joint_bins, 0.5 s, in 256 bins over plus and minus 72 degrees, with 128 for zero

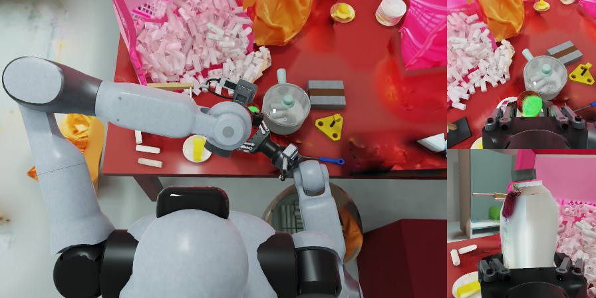R joints -76 66 29 112 12 -8 -44, 454 -81 148, 66 73 -16, 75 -65 11, 79. L joints 128 73 -113 -117 -161 9 -73, 418 -118 310, 53 -25 -81, -43 -90 0, 42. Camera -39 -33 1208, 36 -1 -93, 0 -100 1

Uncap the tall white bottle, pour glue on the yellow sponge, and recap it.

124 127 134 120 141 125 119 109 133 130 133 131 135 127 131 0
